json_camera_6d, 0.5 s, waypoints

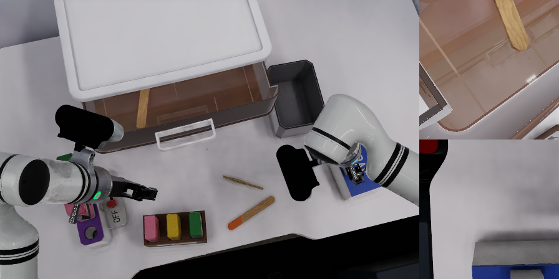R 278 40 899, 35 14 93, -33 -91 26, 63. L -137 87 816, 26 13 96, 92 26 -29, 63. Camera 978, 0 -28 -96
{"right": {"position": [0.278, 0.040, 0.899], "rotation": [-0.877, 0.396, 0.272, -0.329, -0.907, 0.262], "gripper": 0.063}, "left": {"position": [-0.137, 0.087, 0.816], "rotation": [0.283, -0.958, 0.056, 0.923, 0.256, -0.288], "gripper": 0.063}}

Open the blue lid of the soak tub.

{"right": {"position": [0.279, 0.045, 0.910], "rotation": [-0.877, 0.396, 0.272, -0.329, -0.907, 0.262], "gripper": 0.050}, "left": {"position": [-0.137, 0.087, 0.816], "rotation": [0.283, -0.958, 0.056, 0.923, 0.256, -0.288], "gripper": 0.063}}
